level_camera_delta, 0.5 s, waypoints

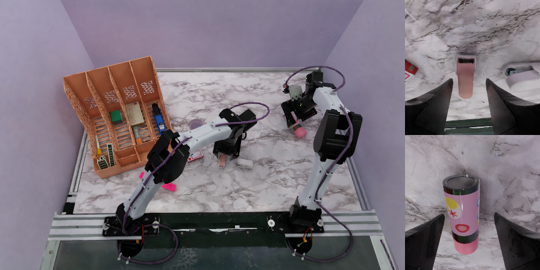R 430 927 583, -11 97 24, 91 0 42, 74. L 105 921 409, 2 99 15, 98 2 -21, 49. Camera 961, 1 88 48, 100 -2 0

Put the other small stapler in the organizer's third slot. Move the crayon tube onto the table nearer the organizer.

R497511499498500500499 L499508507501500500499
